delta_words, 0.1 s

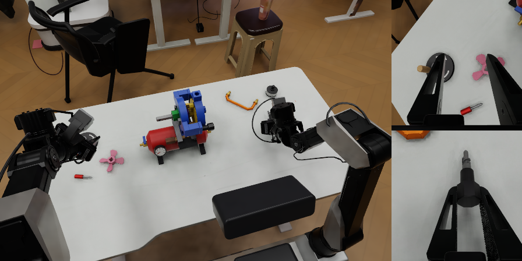R 288 764 574, 2 60 80, 99 -13 7, 22. L -304 611 410, 19 60 78, 80 36 -47, 42. Camera 805, 0 82 57, 100 0 0

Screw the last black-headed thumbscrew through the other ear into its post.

R left 25 up 7 away 17 tipaway 1 ccw 9 close 22 L right 3 down 11 away 7 tipnear 2 cw 5 tipleft 6 open 1
